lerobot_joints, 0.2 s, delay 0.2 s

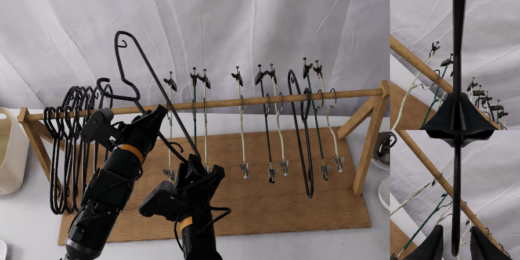R joints 57 109 -108 -74 54 30, 370 98 404, 96 21 -17, 27 -61 74, 25. L joints -22 88 -99 20 42 -76, 452 184 447, 92 -7 -39, 27 -62 74, 3. Camera 10 -1 1075, 55 12 -83, 10 -99 -8
{"right_j1.pos": 56.8, "right_j2.pos": 109.5, "right_j3.pos": -107.6, "right_j4.pos": -74.1, "right_j5.pos": 53.6, "right_j6.pos": 29.9, "right_grip.pos": 25, "left_j1.pos": -21.9, "left_j2.pos": 87.6, "left_j3.pos": -99.4, "left_j4.pos": 20.1, "left_j5.pos": 41.6, "left_j6.pos": -76.0, "left_grip.pos": 3}

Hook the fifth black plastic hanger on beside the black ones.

{"right_j1.pos": 60.9, "right_j2.pos": 102.0, "right_j3.pos": -97.7, "right_j4.pos": -76.3, "right_j5.pos": 56.9, "right_j6.pos": 34.6, "right_grip.pos": 26, "left_j1.pos": -21.9, "left_j2.pos": 87.6, "left_j3.pos": -99.4, "left_j4.pos": 20.0, "left_j5.pos": 41.6, "left_j6.pos": -76.0, "left_grip.pos": 0}
